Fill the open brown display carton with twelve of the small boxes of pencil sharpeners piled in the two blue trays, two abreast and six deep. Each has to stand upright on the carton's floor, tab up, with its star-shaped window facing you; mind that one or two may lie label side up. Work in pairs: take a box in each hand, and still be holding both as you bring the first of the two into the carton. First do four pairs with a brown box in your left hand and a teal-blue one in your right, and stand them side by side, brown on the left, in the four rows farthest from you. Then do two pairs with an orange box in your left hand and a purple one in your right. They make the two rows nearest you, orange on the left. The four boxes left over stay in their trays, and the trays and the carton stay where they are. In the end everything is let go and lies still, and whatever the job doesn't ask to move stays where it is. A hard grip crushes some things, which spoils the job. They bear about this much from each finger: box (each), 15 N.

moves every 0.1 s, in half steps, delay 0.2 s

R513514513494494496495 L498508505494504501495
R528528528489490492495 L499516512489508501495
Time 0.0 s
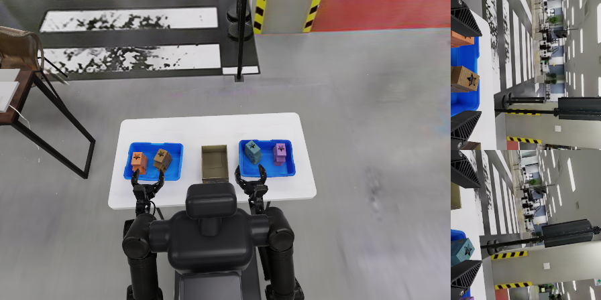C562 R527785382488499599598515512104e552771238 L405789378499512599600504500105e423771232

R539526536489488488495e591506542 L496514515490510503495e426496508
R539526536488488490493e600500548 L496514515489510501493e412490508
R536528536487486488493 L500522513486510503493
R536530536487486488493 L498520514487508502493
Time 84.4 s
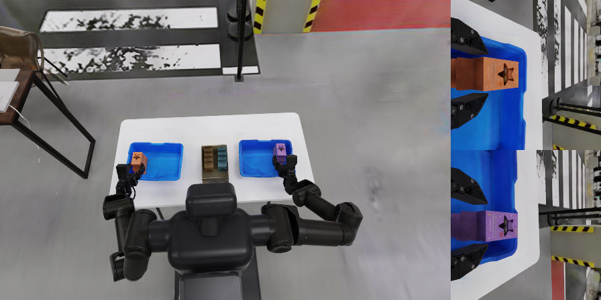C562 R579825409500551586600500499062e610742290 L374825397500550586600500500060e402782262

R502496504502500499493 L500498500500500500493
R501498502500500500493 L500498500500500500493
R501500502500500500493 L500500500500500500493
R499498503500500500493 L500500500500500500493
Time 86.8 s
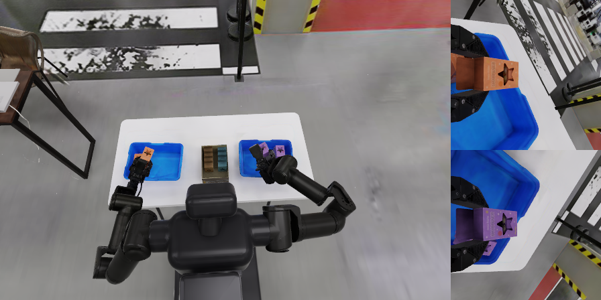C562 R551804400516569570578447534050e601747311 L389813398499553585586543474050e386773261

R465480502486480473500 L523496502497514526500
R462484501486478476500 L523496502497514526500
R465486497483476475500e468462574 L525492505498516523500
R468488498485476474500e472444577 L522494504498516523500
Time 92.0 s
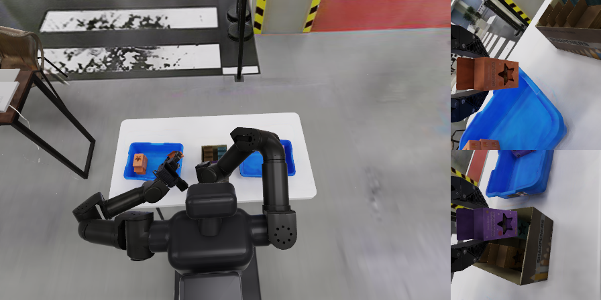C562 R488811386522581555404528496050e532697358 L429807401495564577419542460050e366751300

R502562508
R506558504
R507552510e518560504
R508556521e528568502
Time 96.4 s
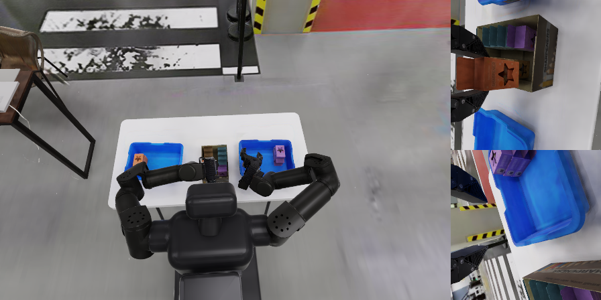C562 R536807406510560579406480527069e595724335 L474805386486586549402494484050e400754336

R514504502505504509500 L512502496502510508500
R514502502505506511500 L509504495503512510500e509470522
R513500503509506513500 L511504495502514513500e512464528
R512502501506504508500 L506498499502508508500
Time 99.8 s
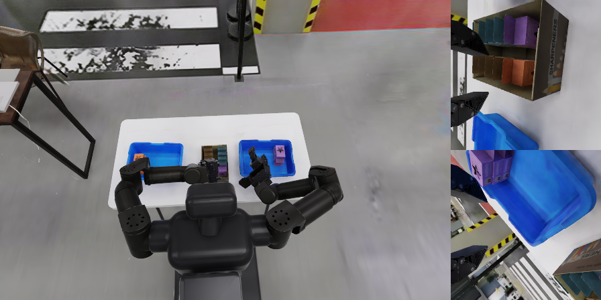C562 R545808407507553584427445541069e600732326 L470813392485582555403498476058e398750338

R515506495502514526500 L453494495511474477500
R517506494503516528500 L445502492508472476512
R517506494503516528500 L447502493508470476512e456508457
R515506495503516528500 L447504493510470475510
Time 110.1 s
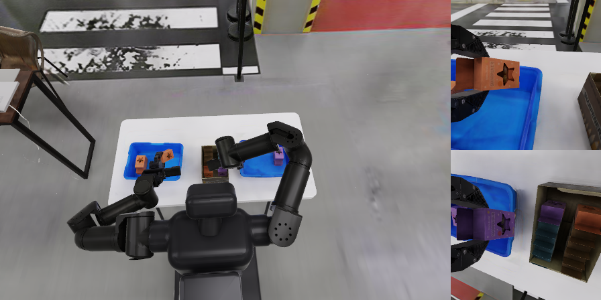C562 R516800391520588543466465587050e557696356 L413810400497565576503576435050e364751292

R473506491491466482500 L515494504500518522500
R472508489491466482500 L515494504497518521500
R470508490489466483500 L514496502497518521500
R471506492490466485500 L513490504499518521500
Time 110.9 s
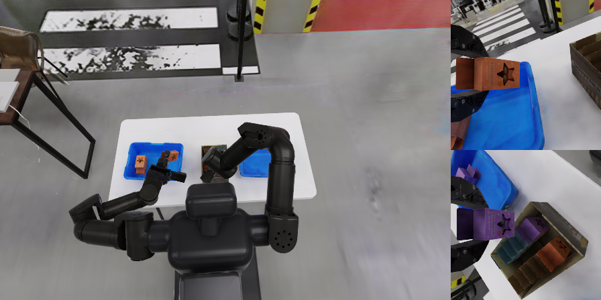C562 R502803388520589540421490561050e536681353 L420808400496567575462568437050e364747299

R475506495493466486500e486500498 L516492505499518521500
R478504496493466486500e497508504 L515492504499516521500
R490508494494482492500 L510496502499510512500
R491508496495480491500 L511494504499510512500
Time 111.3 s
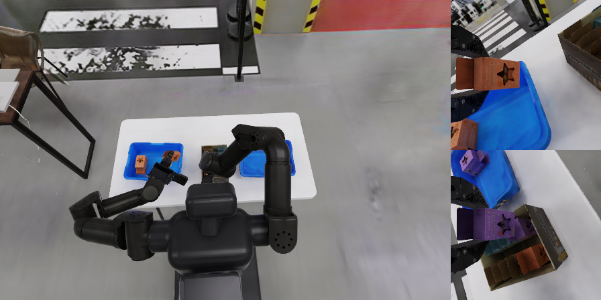C562 R496804386518590540407502538050e533680352 L423807401496567574444560443050e364746301

R486508494494472488500e503510505 L511494504497514517500
R490502498495480491500e517518512 L509494504499510512500
R490506494495484494500 L509494504501510511500
R487506493495476489500 L513496503498514514500
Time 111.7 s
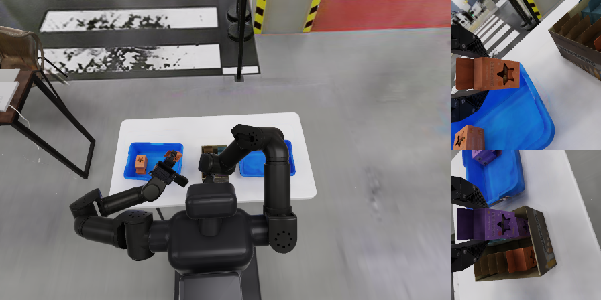C562 R493805385518590540403510523050e532681353 L425806401496567574435554447050e364745303

R491504496495478491500e513514507 L510496502497512513500
R493502499495476491500e523520511 L511492504498512514500
R489510492492470488500 L513494503498516519500
R491506496495480491500 L509494504501510511500
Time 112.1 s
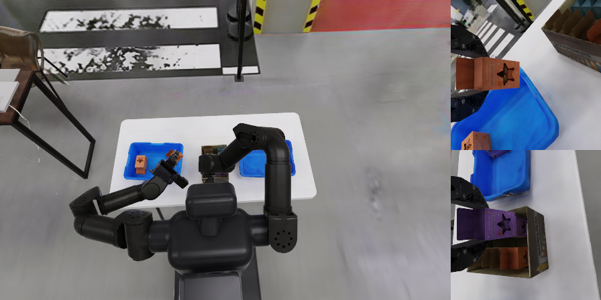C562 R491805384518590540402517505050e534682354 L427806401495569573425545452050e364744304

R498500501498494496500e515516508 L502496504
Re522516509
R500506496
R498504496
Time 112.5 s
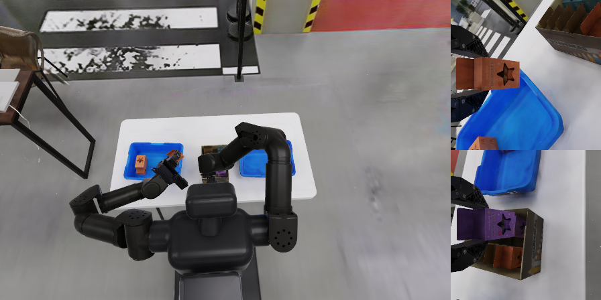C562 R490805384518590540402521496050e535684354 L429805401496568573421542456050e365744306

hold
hold
hold
hold
hold
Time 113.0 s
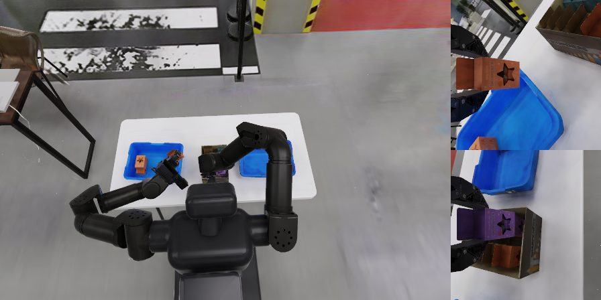C562 R490806384517590539402521496050e536685355 L429805401495568573421542456050e365744306

hold
R498506496497502499500
R496514493493502499500
R498528492e522546516
R500536496e526560520
R502544490
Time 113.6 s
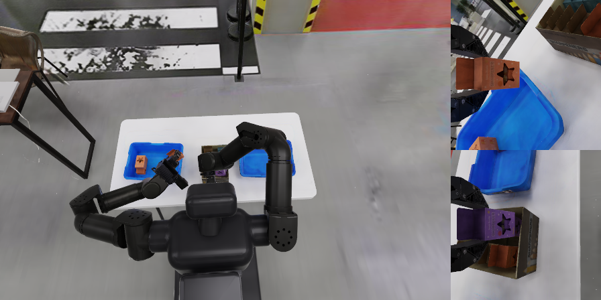C562 R490808384518591538402522495050e536689356 L429805401495568573421542456050e365744306

R497538495
R500540500e514556511
R504546498e523568511
R505552493
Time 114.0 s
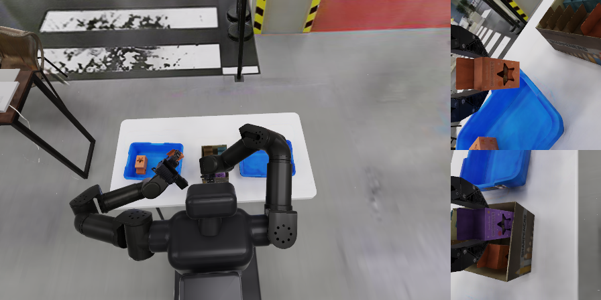C562 R490816383518591538402521495050e539698359 L429805401495568573421542456050e365744306

R504550496
R508544503e517554503
R510540502e525558501
R508532498
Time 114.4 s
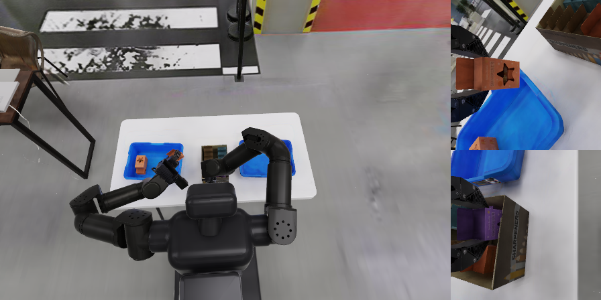C562 R491825383518591537402521495050e541708360 L429805401495568573421542456050e365744306

R504520500
R504512503
R503510501e521530496
R500504500e521528496
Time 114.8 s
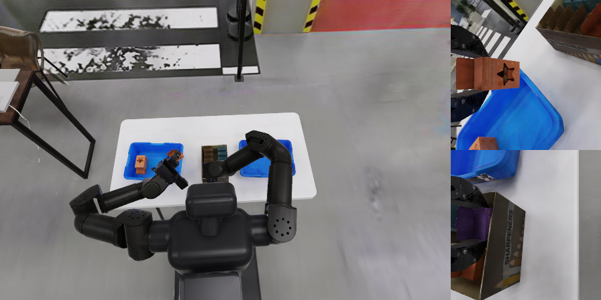C562 R492830384518591536402521496050e544715360 L429805401495568573421542456050e365744306

R498504496
R496500502500500500514
R500500504500500500507
R499494503
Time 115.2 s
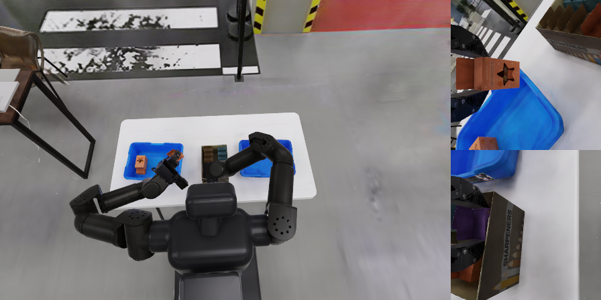C562 R492831384518591536402521496052e547718360 L429805401495568573421542456050e365744306

R498490501e519512497
R498472501e525506496
R498460496
R498440501504500503500
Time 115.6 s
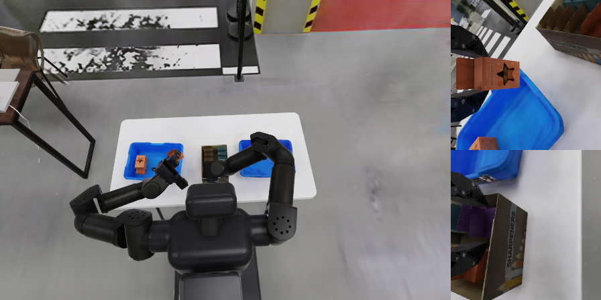C562 R493828384519591536402522496057e549718359 L429805401495568573421542456050e365744306

R503426505507500505500
R503442505506498504500e533480494
R522454513506498504500e545482491 L521496492498504505500
R541458515504500504500 L542492485496506509500
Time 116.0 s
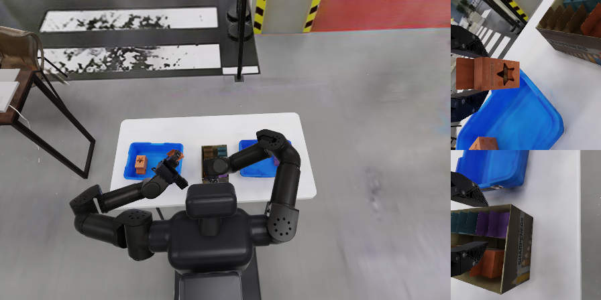C562 R493816385517590539402520496057e556713358 L429805401495568573421542456050e365744306

R543458519506500504500 L550492484495508507500
R543470519506498504500 L556490483496510509500
R549480518506498504500 L565488478495510512500
R538488512505500502500 L552490483496508506500
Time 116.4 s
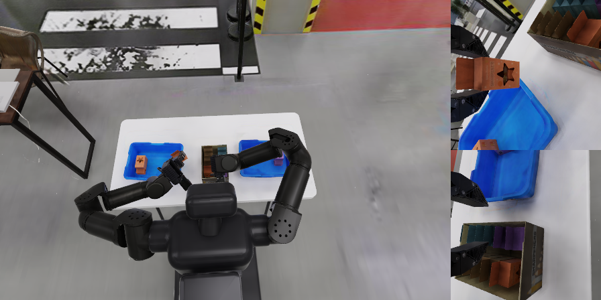C562 R501809388514589543402517496057e566709355 L437804398493570571416534458050e369747310

R538490512506500504540 L550492484496508506500
R547488517507498505540 L559496479494510510500
R540492513504500503537 L551496485496510506500
R539492514505500502520 L545498486496508509500
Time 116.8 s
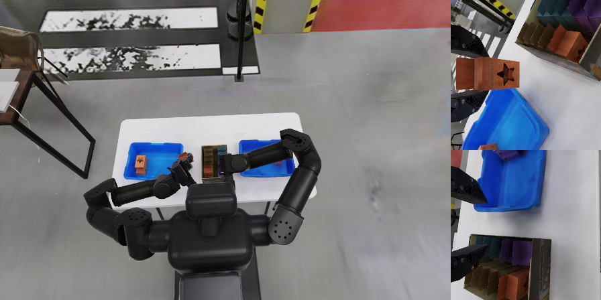C562 R511807391511588547401514496084e575707351 L449802394493573568412527462050e375751317

R550490519508500503508 L554502479493510513500
R559490519507500505500e562504458 L563502479494512510500
R554490518507498505500e559508457 L554504482495512512500
R546492515507500505500 L548506485493512513500
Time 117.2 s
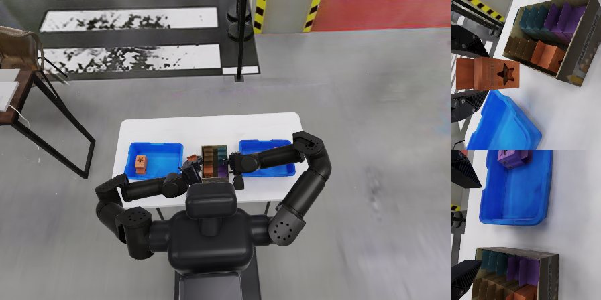C562 R520805395509586551401512496104e584706345 L459802390492575566408519467050e382754323

R540494513507500505500 L544506485493512513500
R539494514507500505500 L537506488493512513500
R535494511509500504500 L534508487492512511500
R530494510509498504500 L530506489492512511500
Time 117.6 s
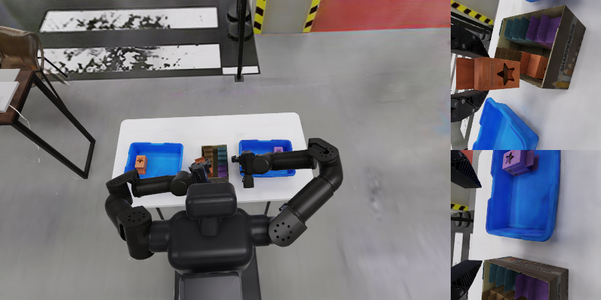C562 R529804398505583556400508497104e594707337 L468803387490577563404509474050e390755329

R527494509507498505500 L529506490493512513500
R518496504 L516502496495508507500
R513496504504500503500 L513504495495508507500
R514496506506500504500 L513504495494510510500e514478524
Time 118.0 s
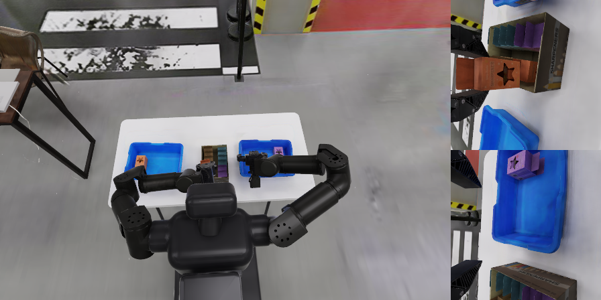C562 R534803400502580560400506496104e599708331 L473804385489579560402501481050e396754334

R513498504 L513502495496508506500e512476523
R510498502504500504500 L510500497496506506500
R510496506505498506500e517512476 L512506494493508508500
R513498503 L512502496495508507500
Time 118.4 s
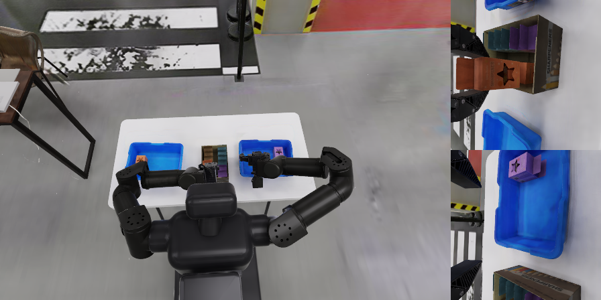C562 R536802401500577563400503496104e602709328 L476805384488581557401495486050e398751337

R511498504506500504500 L510502497495510507500e511472521
R512498505509498504500 L511504495494512510500e514464527
R508504498 L506500499497508508500
R504502498
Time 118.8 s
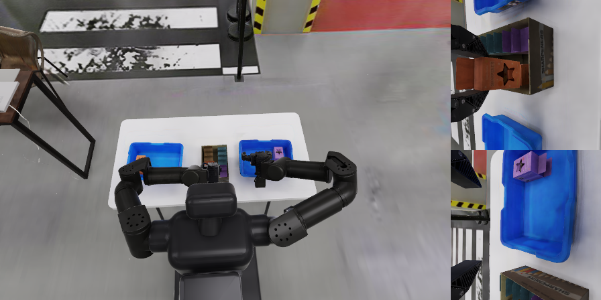C562 R539801402497574567400501495104e604710324 L478806383487583555401489494050e401748340

hold
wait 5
L502506495
L502514490498500501500
L502526490
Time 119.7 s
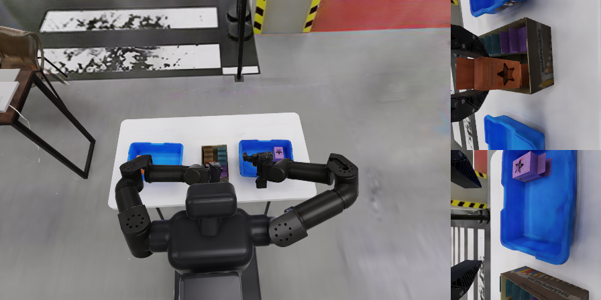C562 R539802402497574567400500495104e605711323 L478806383487583555401487495050e402746342

L501536493e504498503
L499540494e504494504
L497534499
L498538501
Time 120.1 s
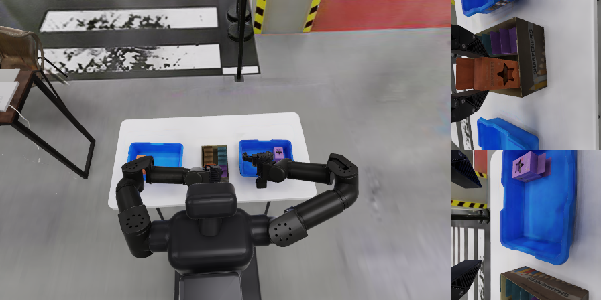C562 R539802402497574567400500495104e605711323 L479812381487583554401487496050e403747342

L500544500
L497548499
L498550501
L498544501
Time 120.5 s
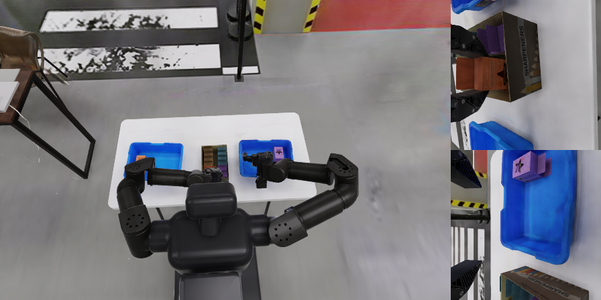C562 R539802402497574567400500495104e605711323 L479821382487583554401487496050e404749341

L497538504e507502501
L498528505e506496504
L496518504
L499510503
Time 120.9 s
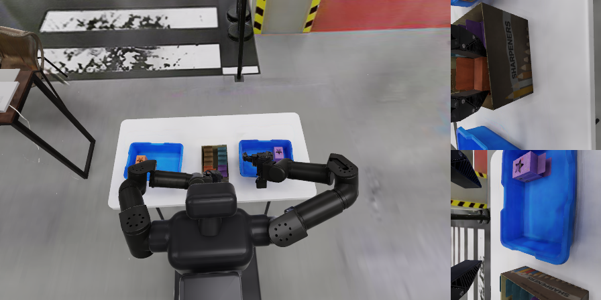C562 R539802402497574567400500495104e605711323 L479829383487583554401487496050e405751341

L499506503
hold
hold
L501502502500500500514
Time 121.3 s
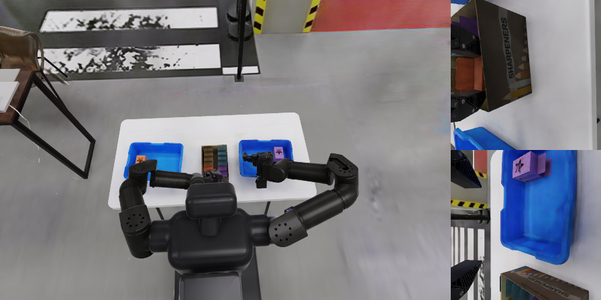C562 R539802402497574567400500495104e605711323 L478830383486583554401487496050e406751341

L500502504500500500507
L499496503
L500490500
L501470497
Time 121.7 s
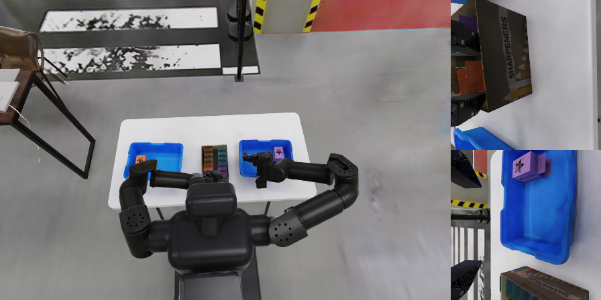C562 R539802402497574567400500495104e605711323 L478830384486583554401487496057e406751341

L499454498
L496426502
L493408504e480448519
L480400505501500497525e468440516
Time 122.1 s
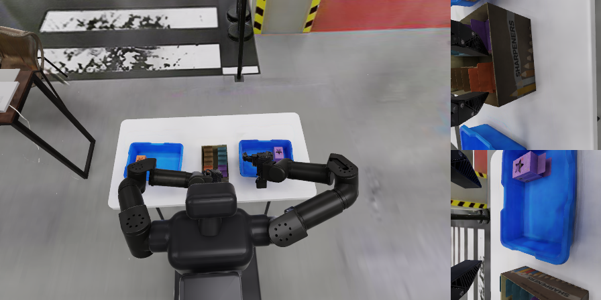C562 R539802402497574567400500495104e605711323 L478822382486584553401486496057e403747342

L466402504502500499525
L457404504502500499540
L459406503502500499529
L475442504502500499519
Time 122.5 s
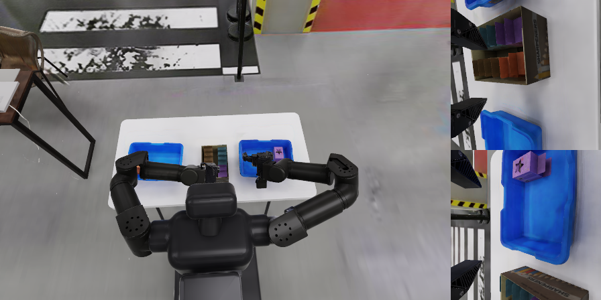C562 R539802402497574567400500495104e605711323 L472803382486584553401487496085e397737344

L495478503502500499508e492478502
Le500488504
hold
hold
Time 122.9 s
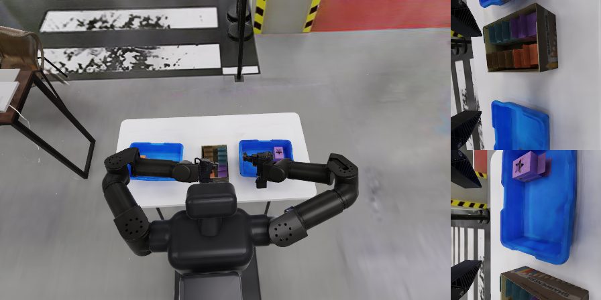C562 R539802402497574567400500495104e605711323 L468795383486583553401487495105e392732343

hold
hold
hold
hold
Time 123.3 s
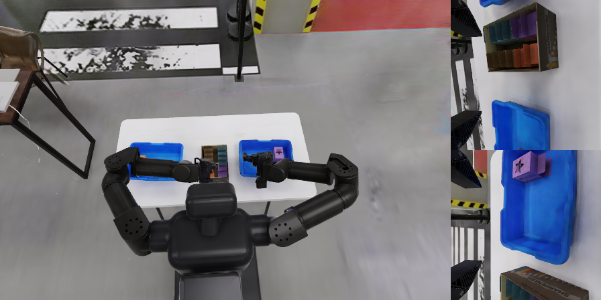C562 R539802402497574567400500495104e605711323 L468795383486583553401487495105e392731343

hold
hold
hold
hold
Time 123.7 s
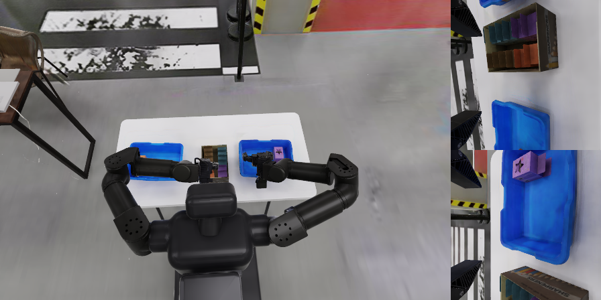C562 R539802402497574567400500495104e605711323 L468795383486583553401487495105e392731343

hold
hold
hold
hold
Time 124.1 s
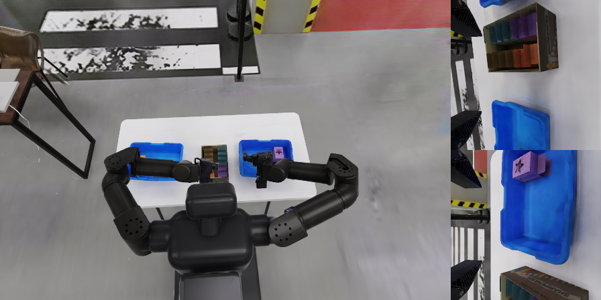C562 R539802402497574567400500495104e605711323 L468795383486583553401487495105e392731343

done
